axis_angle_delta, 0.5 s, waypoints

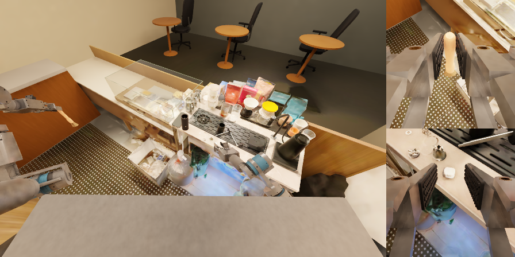R 508 -161 48, 75 13 -65, 17 -99 -1, 34. L 579 751 282, 66 24 -71, 34 -94 1, 15. Base. Camera 55 1 781, 62 0 -78, 1 -100 0

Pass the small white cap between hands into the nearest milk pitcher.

right position: 0.5 0.3 -0.1; rotation: -0.03 -0.20 -0.98 2.0; gripper: 3.5
left position: 0.0 0.0 0.0; rotation: -0.73 0.57 0.38 0.1; gripper: 0.0
base: 0.0 0.0 0.0
